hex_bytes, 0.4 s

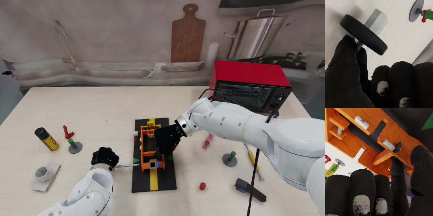R -9 634 340, 2 98 -22, 100 0 9, 18, tips -2 -141 191, 4 -169 185, -4 -127 90, 6 -125 86, 10 -127 69. L -226 666 299, -25 97 1, -8 -4 100, 4, tips -11 153 184, -13 157 174, -11 134 94, -1 132 79, 10 126 67. Camera 699, -1 73 68, 100 2 0

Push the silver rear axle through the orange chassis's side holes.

80180384B7F1801802FFF8777877B284788F79D800800800800800800800800800800800800800800800FFF800800800800800800800800800800800800800800800
